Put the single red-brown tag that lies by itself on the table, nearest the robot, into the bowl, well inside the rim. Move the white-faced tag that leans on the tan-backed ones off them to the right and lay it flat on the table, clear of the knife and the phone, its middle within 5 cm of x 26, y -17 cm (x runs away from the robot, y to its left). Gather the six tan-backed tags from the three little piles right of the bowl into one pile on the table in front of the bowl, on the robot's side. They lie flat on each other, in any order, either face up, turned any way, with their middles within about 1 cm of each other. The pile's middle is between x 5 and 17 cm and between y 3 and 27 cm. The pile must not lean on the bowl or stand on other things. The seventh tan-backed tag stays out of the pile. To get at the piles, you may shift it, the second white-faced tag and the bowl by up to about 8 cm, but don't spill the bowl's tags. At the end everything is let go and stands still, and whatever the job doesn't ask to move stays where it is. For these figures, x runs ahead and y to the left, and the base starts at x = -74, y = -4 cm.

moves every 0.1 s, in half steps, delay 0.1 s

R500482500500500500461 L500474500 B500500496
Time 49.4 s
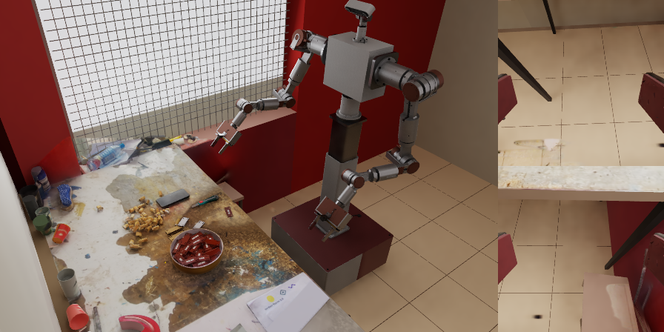C533 R454803757439569461445498583084e566761834 L579814590439569461448502585084e698763657 E500543

R501468503500500500461 L505454503
R501448503502500501481 L505428503
R501434503 L505408503
R501440503 L502416504
R501450503 L502432504
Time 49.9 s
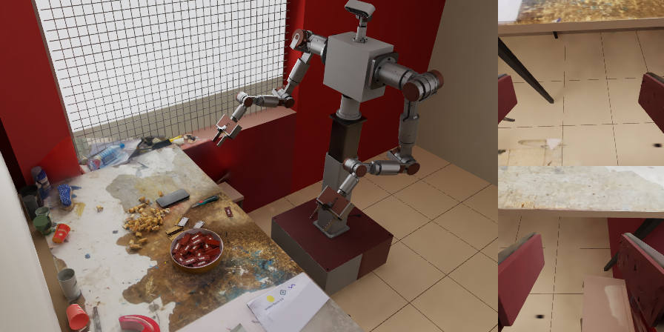C533 R454790756439569461445498583047e564760833 L579796590439569461447502585084e697763654 E500543

R501476503 L503466502
R501496503 L503494502
R502502504 L502504504
R502504504 L502504504
R500502504 L504504505
R501502503 L504504505
hold
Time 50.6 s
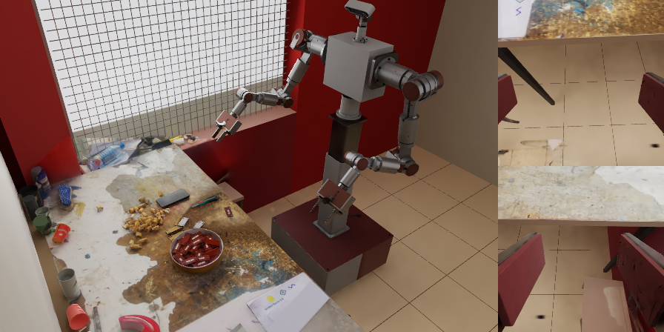C533 R454785756438569461445498583047e562760832 L579789589439569461447502585084e695763652 E500543

hold
B504502500
B509504500
B513507500
B516508500
B517509500
B518509500
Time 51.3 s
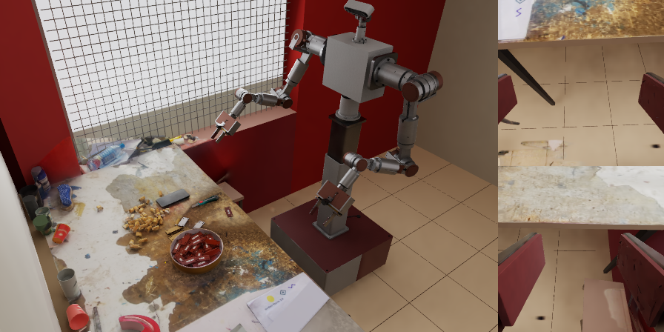C533 R452785753438569461445498583047e561760830 L577789587439569461447502585084e694763650 E500543

B518510500
B518510500
B518510500
B518510500
B517509500
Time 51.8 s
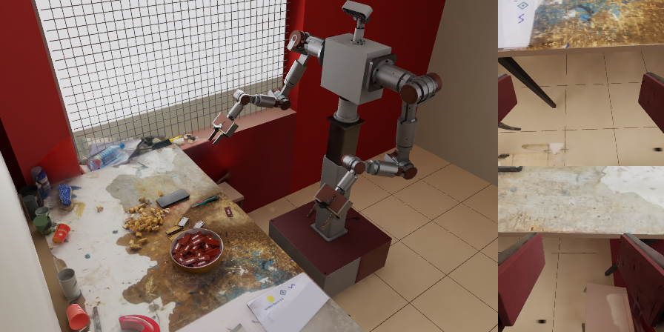C533 R449785748438569461445498583047e558760825 L574789582439569461447502585084e691763645 E500543

B517509500
B517509500
B518509500
B518510500
B518510500
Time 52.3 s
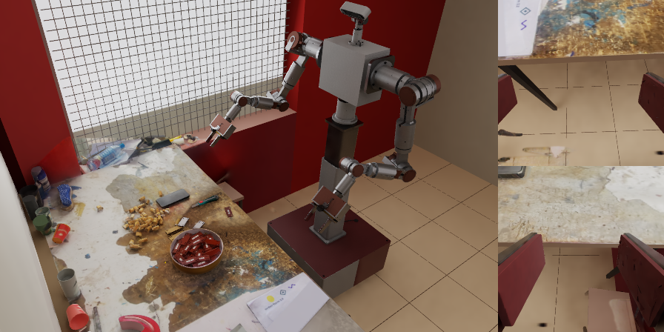C533 R446785743438569461445498583047e554760819 L571789577439569461447502585084e687763639 E500543

B518510500
B518509500
B518509500
B518509500
B517509500
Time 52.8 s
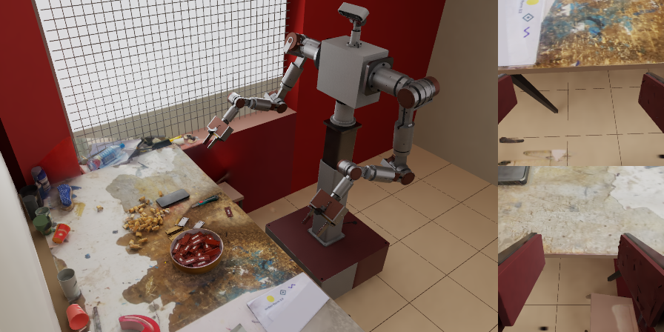C533 R442785738438569461445498583047e551760814 L567789571439569461447502585084e684763634 E500543

B517510500
B517510500
B518510500
B518509500
B518509500
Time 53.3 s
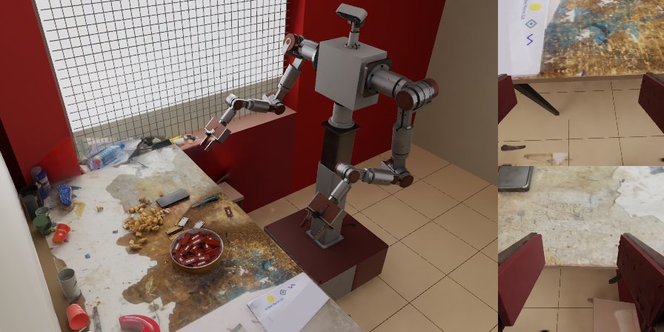C533 R439785732438569461445498583047e548760809 L564789566439569461447502585084e681763629 E500543

B518509500
B518510500
B518510500
B518510500
B517509500
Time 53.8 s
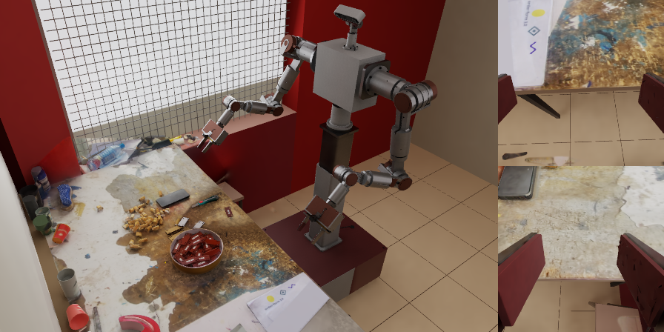C533 R435785727438569461445498583047e544760803 L561789561439569461447502585084e677763624 E500543

B517509500
B517509500
B518509500
B518510500
B518510500
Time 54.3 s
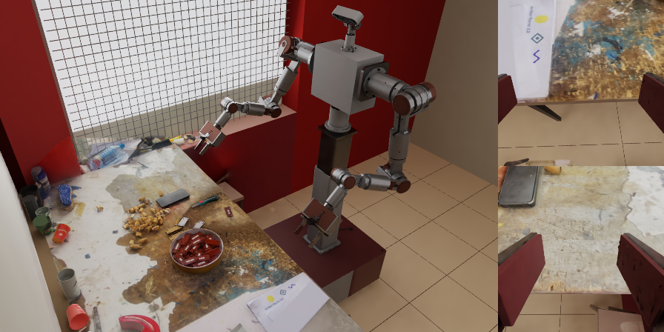C533 R432785722438569461445498583047e541760798 L557789556439569461447502585084e674763618 E500543

B518510500
B518509500
B518509500
B518509500
B517510500
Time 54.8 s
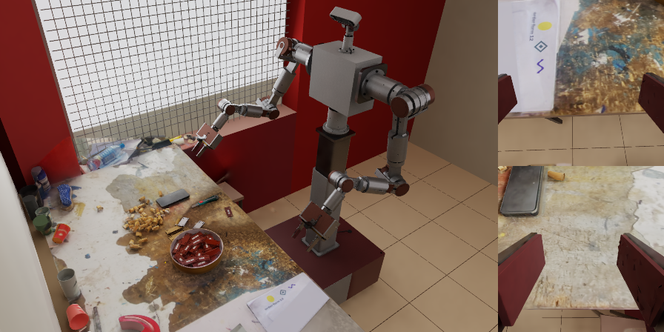C533 R429785717438569461445498583047e538760793 L554789550439569461447502585084e671763613 E500543

B517510500
B517510500
B518509500
B518509500
B518509500
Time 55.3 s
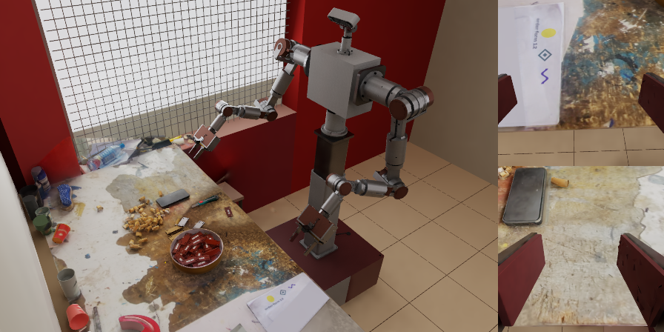C533 R426785711438569461445498583047e534760788 L551789545439569461447502585084e667763608 E500543

B518509500
B518510500
B518510500
B518510500
B517509500
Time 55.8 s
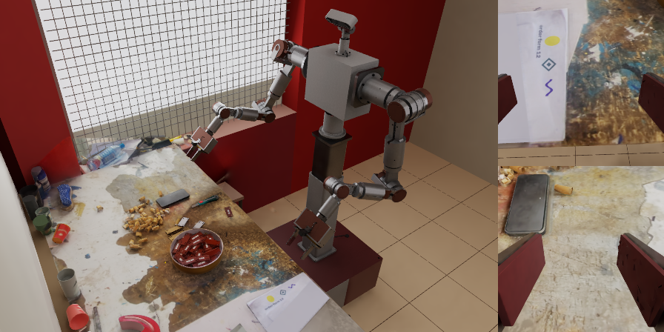C533 R422785706438569461445498583047e531760782 L547789540439569461447502585084e664763603 E500543

B517509500
B517509500
B518509500
B518510500
B518510500
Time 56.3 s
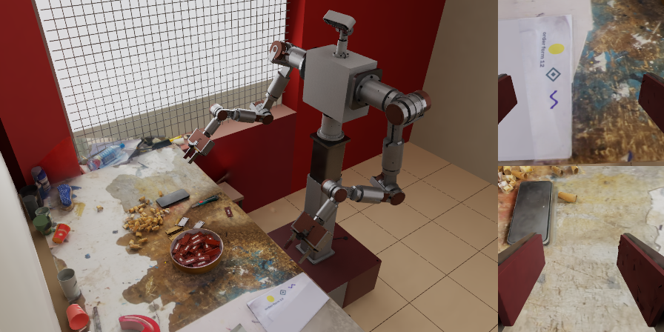C533 R419785701438569461445498583047e528760777 L544789535439569461447502585084e661763597 E500543

B518510500
B518509500
B518509500
B518509500
B517509500
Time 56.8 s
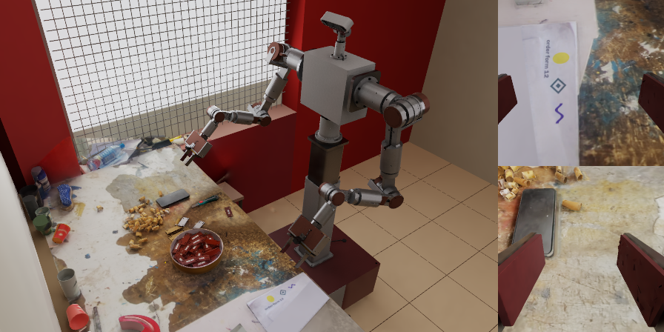C533 R415785696438569461445498583047e524760772 L541789529439569461447502585084e657763592 E500543

B517510500
B517510500
B518510500
B518510500
B518509500
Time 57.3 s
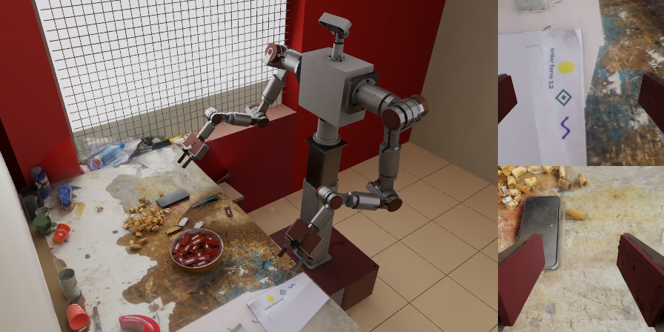C533 R412785690438569461445498583047e521760767 L537789524439569461447502585084e654763587 E500543

B518509500
B518509500
B518509500
B518510500
B517510500
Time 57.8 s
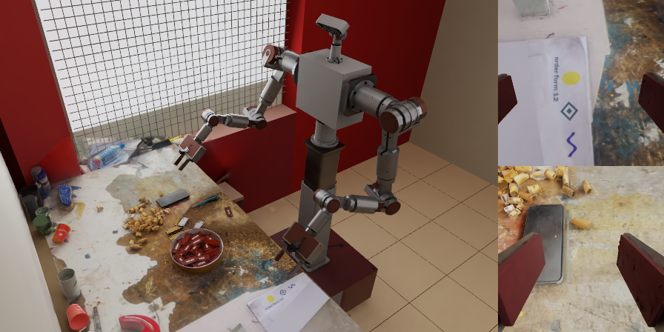C533 R409785685438569461445498583047e518760761 L534789519439569461447502585084e651763581 E500543

B517510500
B517509500
B518509500
B518509500
B518509500
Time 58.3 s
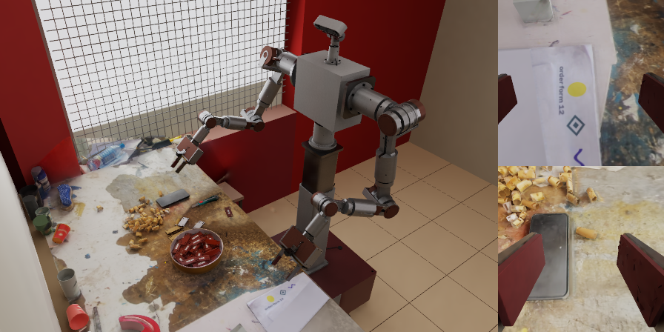C533 R406785680438569461445498583047e514760756 L531789514439569461447502585084e647763576 E500543

B518510500
B518510500
B518510500
B518509500
B517509500
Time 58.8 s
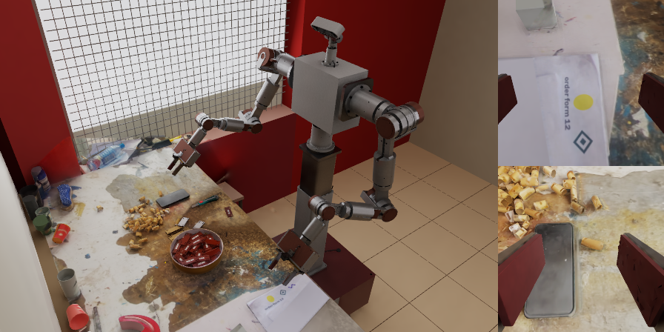C533 R402785675438569461445498583047e511760751 L528789509439569461447502585084e644763571 E500543

B517509500
B517509500
B518510500
B518510500
B518510500
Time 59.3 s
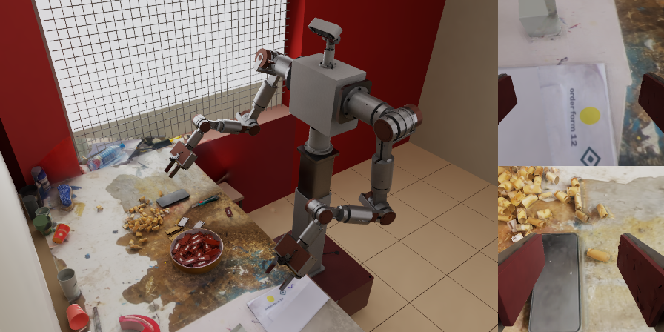C533 R399785669438569461445498583047e508760746 L524789503439569461447502585084e641763566 E500543

B518510500
B518509500
B518509500
B517509500
B517509500
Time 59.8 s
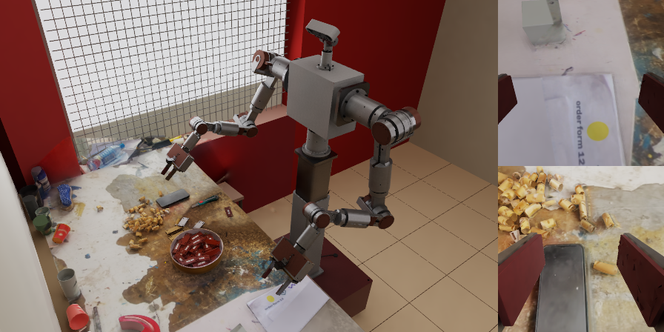C533 R395785664438569461445498583047e504760740 L521789498439569461447502585084e637763560 E500543

B517510500
B518510500
B518510500
B518509500
B518509500
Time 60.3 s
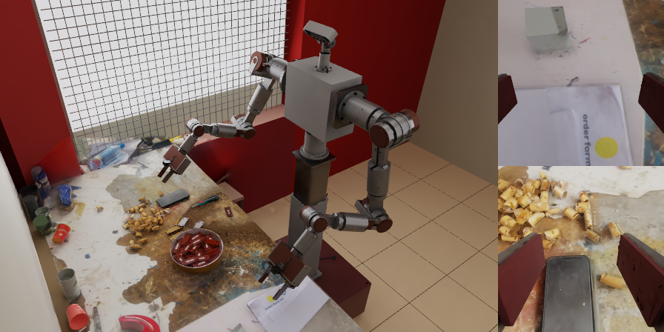C533 R392785659438569461445498583047e501760735 L517789492439569461447502585084e634763555 E500543

B518509500
B518509500
B518510500
B517510500
B517510500
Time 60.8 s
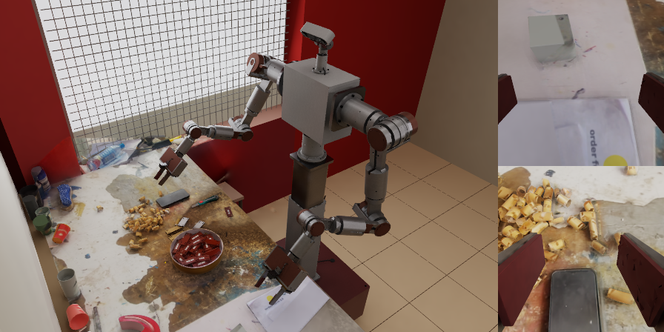C533 R389785654438569461445498583047e498760730 L514789487439569461447502585084e631763550 E500543

B517509500
B518509500
B518509500
B518509500
B518510500
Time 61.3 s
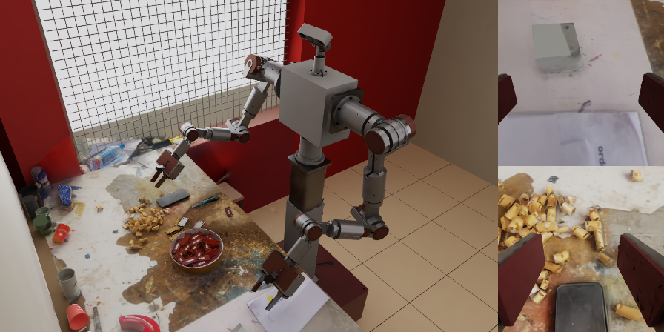C533 R385785648438569461445498583047e494760725 L511789482439569461447502585084e627763545 E500543

B518510500
B518510500
B518509500
B517509500
B517509500
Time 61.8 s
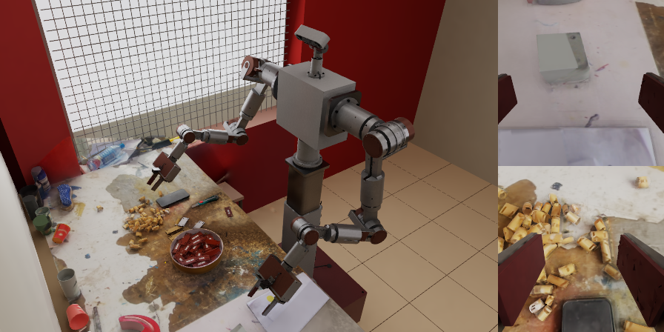C533 R382785643438569461445498583047e491760719 L507789477439569461447502585084e624763539 E500543

B517509500
B518510500
B518510500
B518510500
B518510500
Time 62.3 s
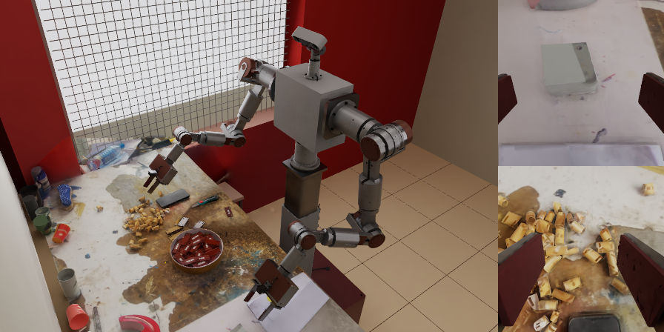C533 R379785638438569461445498583047e488760714 L504789471439569461447502585084e621763534 E500543

B518509500
B513507500
B509505500
B504503500
hold
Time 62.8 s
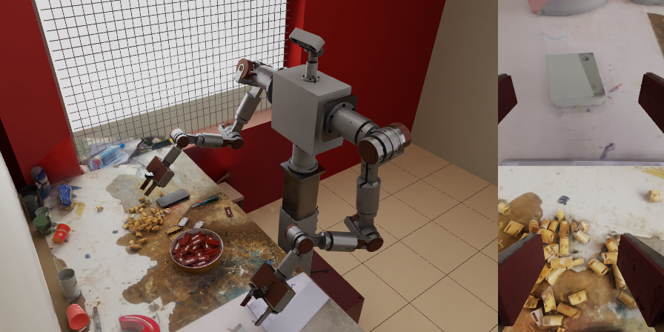C533 R376785633438569461445498583047e485760710 L501789467439569461447502585084e618763530 E500543

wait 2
R513504494502494497500e499500502
R550516473510482492500e500500500
R597532447521470489500e502502497
R642542436530456486500e506502494
R678548439535444482500e505502492
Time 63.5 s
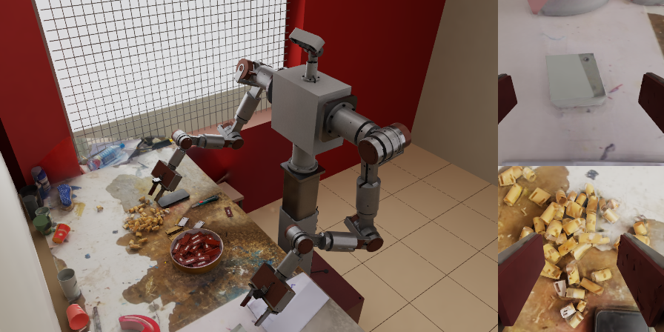C533 R392791627450577461431492572047e485760710 L501789467439569461447502585084e618763530 E500543

R702550457541436481500e504504493
R714548483545430481500e504502493
R711540510545430481500e504502493
R693530534543432484500e503502495
R667520550539438487500e503502495
